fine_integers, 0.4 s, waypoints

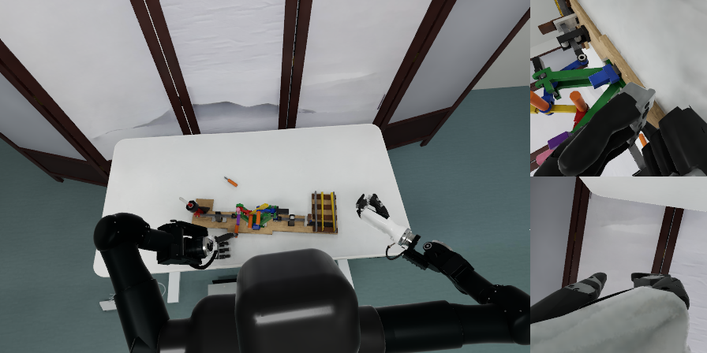R 391 -347 219, 94 -18 -29, 13 97 -18, 25, tips -18 140 186, -14 180 189, -25 143 149, -46 148 144, -68 151 138. L 341 98 53, 62 -70 -34, 8 49 -87, 11, tips 45 123 189, 46 177 195, 49 130 149, 69 135 140, 89 138 130. Camera -7 12 1143, 47 -3 -88, -7 -100 0
39137,-34740,21858,-32,18762,-2651,2541,-1805,13957,18552,-1355,18045,18871,-2503,14270,14938,-4636,14761,14362,-6770,15080,13823,34130,9810,5255,-3563,21389,-12841,1112,4465,12298,18868,4565,17681,19455,4940,13036,14855,6941,13454,14033,8942,13796,12951

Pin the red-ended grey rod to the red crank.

39128,-34736,21846,-20,18643,-2639,2749,-1803,14022,18522,-1356,18032,18871,-2499,14271,14929,-4636,14761,14362,-6770,15080,13823,34929,9793,5195,-3528,21389,-12820,0,4465,12290,18869,4566,17677,19455,4940,13036,14854,6940,13454,14033,8942,13796,12951
